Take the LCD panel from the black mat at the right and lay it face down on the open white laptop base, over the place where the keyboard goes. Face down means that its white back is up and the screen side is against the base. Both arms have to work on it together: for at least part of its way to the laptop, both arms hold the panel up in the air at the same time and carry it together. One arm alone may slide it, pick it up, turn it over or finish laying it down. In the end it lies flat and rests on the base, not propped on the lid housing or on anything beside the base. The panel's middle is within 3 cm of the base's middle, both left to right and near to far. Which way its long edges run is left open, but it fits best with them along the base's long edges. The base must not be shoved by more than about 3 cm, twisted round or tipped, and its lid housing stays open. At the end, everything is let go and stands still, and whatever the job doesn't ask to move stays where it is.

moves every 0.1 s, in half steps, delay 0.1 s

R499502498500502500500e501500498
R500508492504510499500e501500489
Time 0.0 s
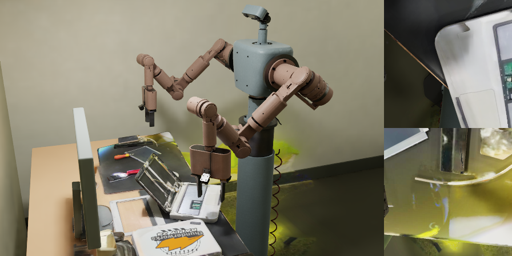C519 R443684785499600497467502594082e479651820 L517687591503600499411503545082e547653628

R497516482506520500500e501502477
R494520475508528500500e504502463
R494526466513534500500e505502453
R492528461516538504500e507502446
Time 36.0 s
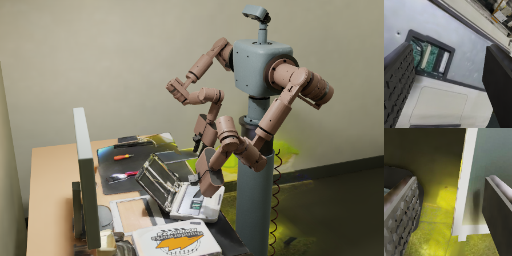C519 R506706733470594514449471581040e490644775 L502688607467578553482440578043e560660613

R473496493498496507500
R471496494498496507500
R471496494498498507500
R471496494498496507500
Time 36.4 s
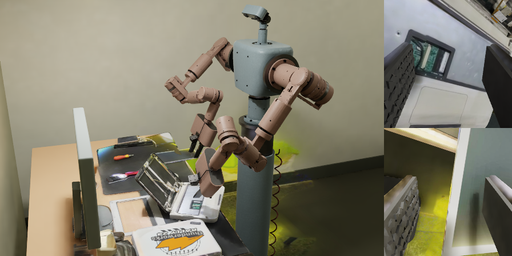C519 R500705732465593512449470581040e488643776 L502688607467578553482440578043e560660613

R471494492497496509500
R469494493497498509500
R477496494498498507500
R478496496498498507500
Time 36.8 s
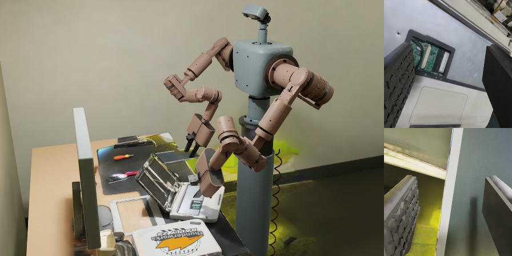C519 R495705731460591510449469580040e486641777 L502688607467578553482440578043e560660613

R474496495498496507500
R471496494498496507500
R469496493498496509500
R471494492498496509500
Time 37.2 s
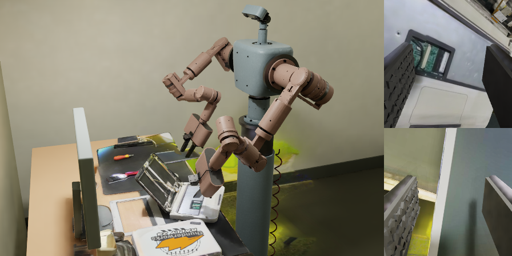C519 R489704730455589507448467579040e484639778 L502688607467578553482440578043e560660613

R471494492496496507500
R471496494496498507500
R476496497498498507500
R477496494498496507500
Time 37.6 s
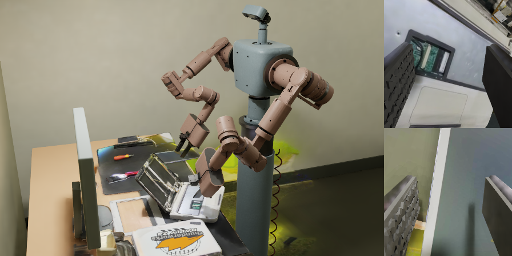C519 R484703728450586504449466579040e482638779 L502688607467578553482440578043e560660613

R473496493498496507500
R471494494498496509500
R471494494498498509500
R471494494497498509500
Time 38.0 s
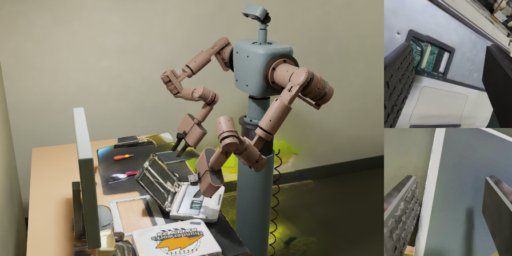C519 R478702727445584502448464578040e480636780 L502688607467578553482440578043e560660613

R471494494497496509500
R469496495498496509500
R477496494498496507500
R477494494498496507500
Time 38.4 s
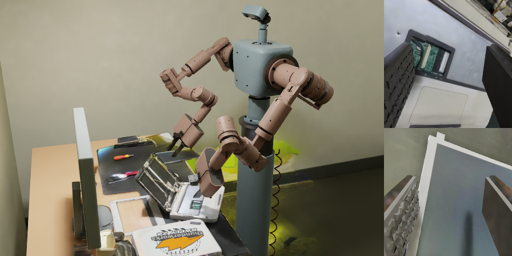C519 R473701726440580499449463577040e479635781 L502688607467578553482440578043e560660613

R474494495498496507500
R471494494497496509500
R469494495497498509500
R471494494498496509500
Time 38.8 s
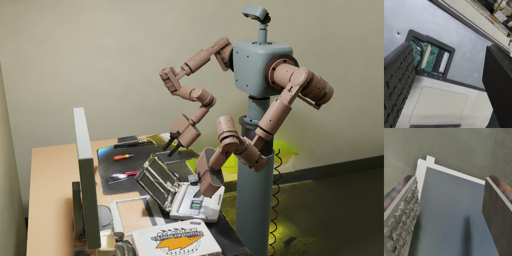C519 R467700725436576496449461577040e477633783 L502688607467578553482440578043e560660613

R471494494498496509500
R471494494497496509500
R480496497498498507500
R483494499498498507500
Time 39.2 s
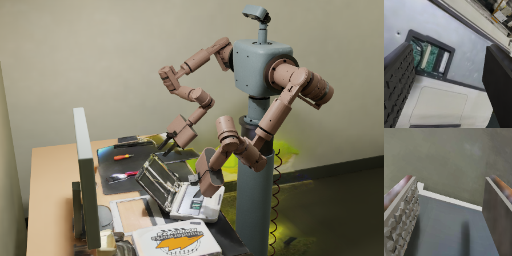C519 R462699723431572493449459576040e476632784 L502688607467578553482440578043e560660613

R475492495497496509500
R471490494497494511500
R472490496497494511500
R472490496495496512500
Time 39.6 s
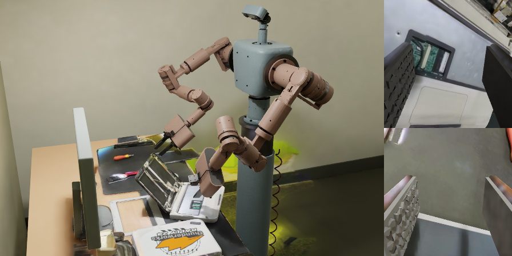C519 R457697723427567489450457575040e474631786 L502688607467578553482440578043e560660613

R476492497497496509500
R478492496497496509500
R474490495497496511500
R472490496498494513500
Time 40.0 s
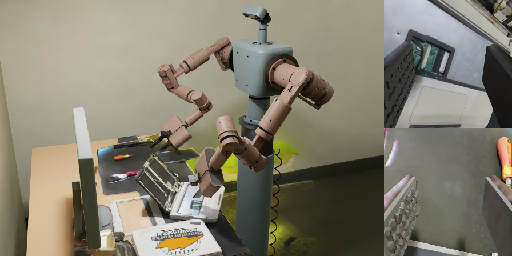C519 R452696722422561485451456575040e473630788 L502688607467578553482440578043e560660613

R472490496496494514500
R472490498495494512500
R480492497498496509500
R477484501495492518500e493490504
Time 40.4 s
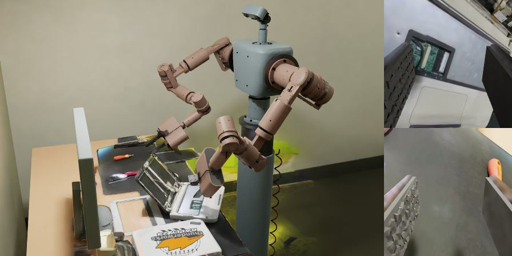C519 R446694721418554480452453574040e472630790 L502688607467578553482440578043e560660613

R469474501492488528500e492490509
R470468503493486531500
R475468506491486532500
R497478511493488525500
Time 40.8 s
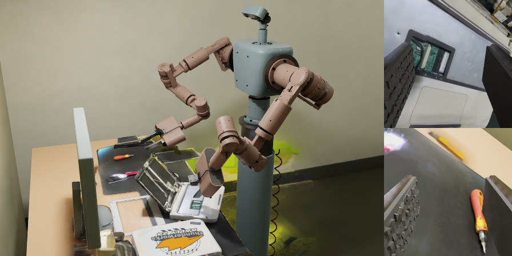C519 R440688721411535471456449573040e471629791 L502688607467578553482440578043e560660613

R515486514497492518500
R523490514498494513500
R522488512495494512500
R517492509497496509500
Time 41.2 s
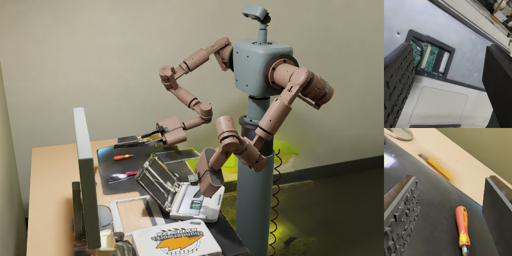C519 R442684724409522465459445573040e471631793 L502688607467578553482440578043e560660613

R519496509500496506500
R524496510499496504500
R526496511497498505500
R528496510498498507500
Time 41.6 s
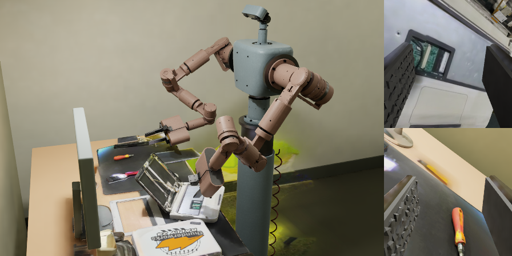C519 R446682727409516462460444573040e472633793 L502688607467578553482440578043e560660613

R528496510498496507500
R528496510
R526496511499498504500e509510489
R521496508
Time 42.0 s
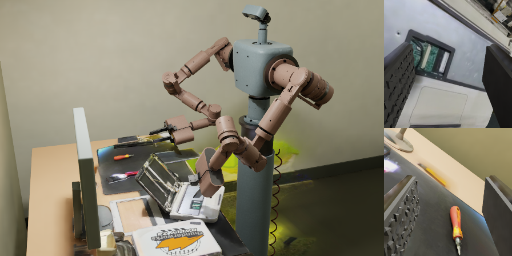C519 R451681729409512461461444573040e474636792 L502688607467578553482440578043e560660613

R523498508499498504500
R526496509497496505500
R528496510497496505500
R526496511498498507500
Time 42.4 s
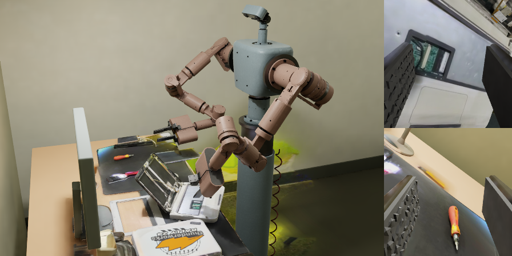C519 R456680731409508459462443573040e476638790 L502688607467578553482440578043e560660613

R526496511498498507500
R528496510499496504500
R526496511499496504500
R521498508
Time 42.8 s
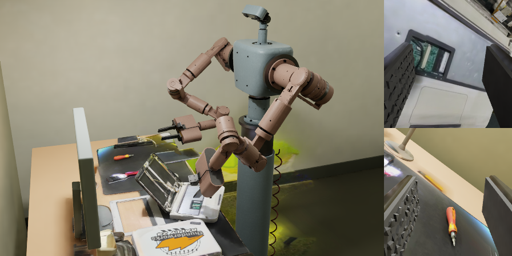C519 R461679734410504457463442573040e479642789 L502688607467578553482440578043e560660613

R521498506499498502500e511522516
R519496507499498504500e512524519
R517498509
R517498508499498502500
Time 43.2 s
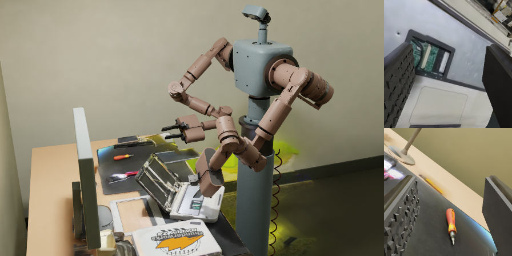C519 R465678735410501456463442573040e481645791 L502688607467578553482440578043e560660613

R514498506
R512498505499498502500e510520518
R511498503e509522522
R511502507499500502500
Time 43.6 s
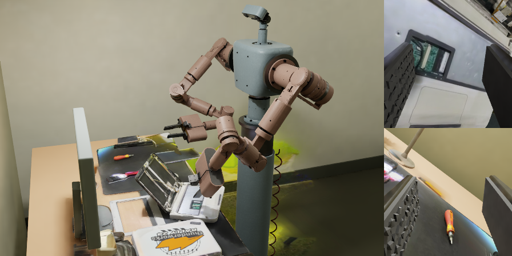C519 R468678736411499455464442573040e482648792 L502688607467578553482440578043e560660613

R510500505
R509500503
R507498502e506514519
R507498502499500502500e507516523
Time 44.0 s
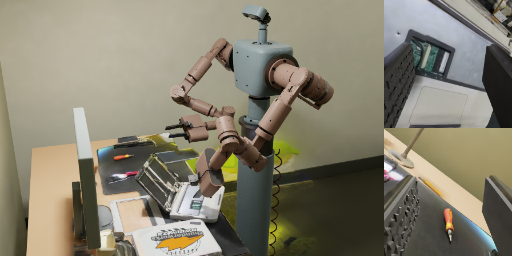C519 R470678737411498455464441573040e484650794 L502688607467578553482440578043e560660613

R506500507
R507500504
R505500503
R504500501501498502500e503508516
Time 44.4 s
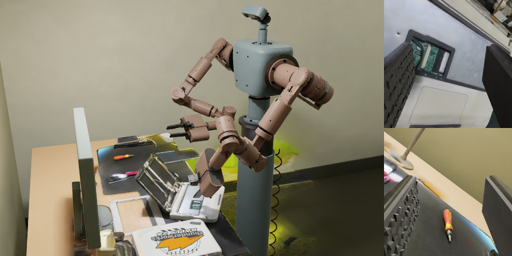C519 R471677738411497455465442573040e485652796 L502688607467578553482440578043e560660613

R504500501e504510520
R504502505
R505500503
R504498501
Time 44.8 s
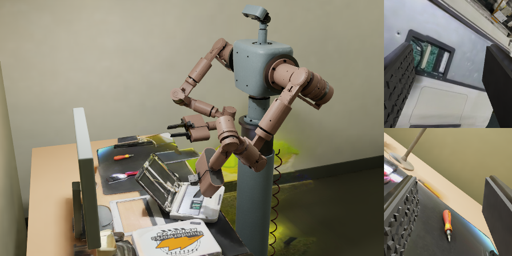C519 R472677738411496454465441573040e485653798 L502688607467578553482440578043e560660613

R504498501498500501500
R505500503e506510515
R507500502e505510517
R505500503501498502500
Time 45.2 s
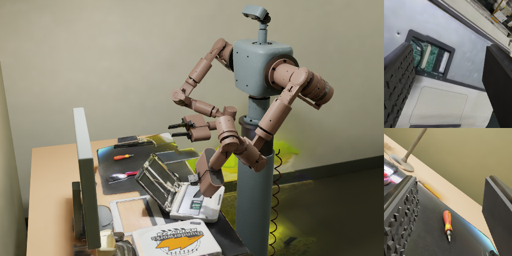C519 R473677739411495454465442573040e486654799 L502688607467578553482440578043e560660613

hold
hold
hold
hold
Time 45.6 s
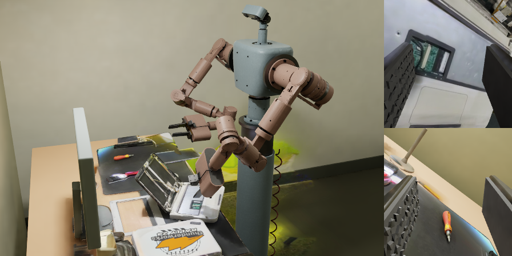C519 R473677739412495453465441573040e487655801 L502688607467578553482440578043e560660613

hold
R504504499e506506505
R517512495499500496500e519520515
R533522492500502494500e538540528
R545528491500502494500e559556545
R552530493503504495500e578564560
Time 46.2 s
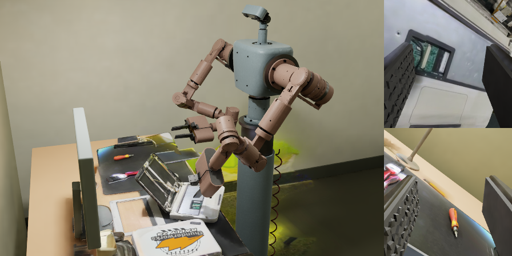C519 R478679737412497453464442573040e493661805 L502688607467578553482440578043e560660613

R554530500508506498500e596566571
R555530509513506502500e614562581
R552528520519506509500e627552590
R550524527527506515500e634538592
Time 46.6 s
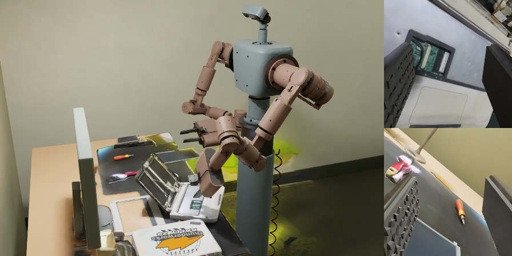C519 R489684736410498456467436570040e513673819 L502688607467578553482440578043e560660613

R553530536537504520500e641522594
R556534542545502524500e640506592
R563538542552498526500e635490589
R568540538554492526500e625478582
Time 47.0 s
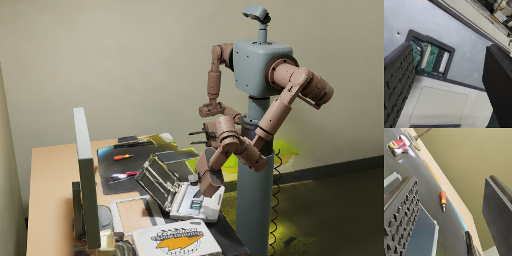C519 R499689743410495457482414548040e540677837 L502688607467578553482440578043e560660613

R567540534551490523500e607468572
R568546532550488521500e592464562
R562542527542486517500e574464551
R552534520533488511500e551470539
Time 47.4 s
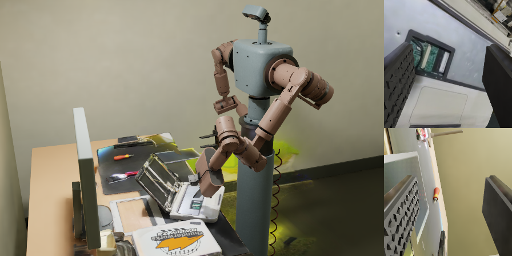C519 R512697749415497448496401513040e560671851 L502688607467578553482440578043e560660613

R533522513521492506500e530482522
R514510504507498502500e513492509
R502502501
hold
